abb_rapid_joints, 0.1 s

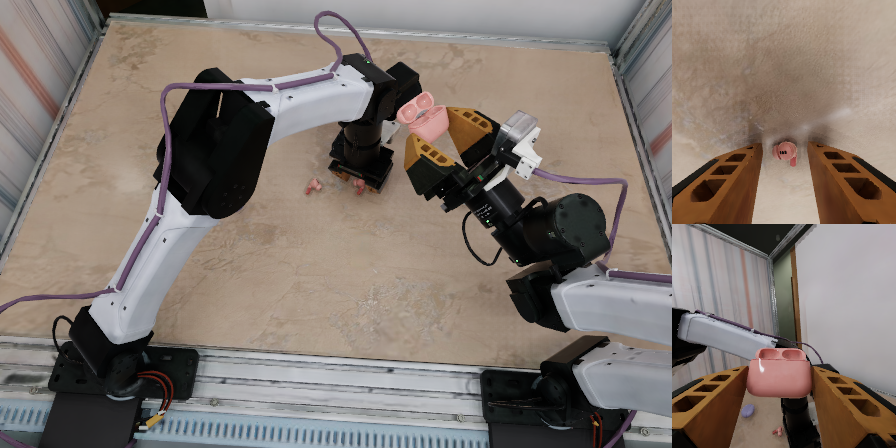R joints 33 70 11 80 -13 12, 256 -92 278, 64 69 33, 76 -64 -12, 60. L joints -42 139 114 -63 0 -19, 355 -16 14, 5 -2 -100, -41 -91 0, 39. Camera -125 8 716, 48 1 -87, 6 -100 2
T_ROB_R: MoveAbsJ [33.1,70.3,10.6,79.8,-13.2,11.8], vmax, fine, tool0;
T_ROB_R: g_MoveTo 60.5;
T_ROB_L: MoveAbsJ [-42.1,138.9,114.5,-62.8,-0.3,-19.5], vmax, fine, tool0;
T_ROB_L: g_MoveTo 39.1;

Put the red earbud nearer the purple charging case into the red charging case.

T_ROB_R: g_MoveTo 56.4;
T_ROB_L: MoveAbsJ [-42.1,138.8,114.2,-62.2,-0.1,-19.6], vmax, fine, tool0;
T_ROB_L: g_MoveTo 39.8;
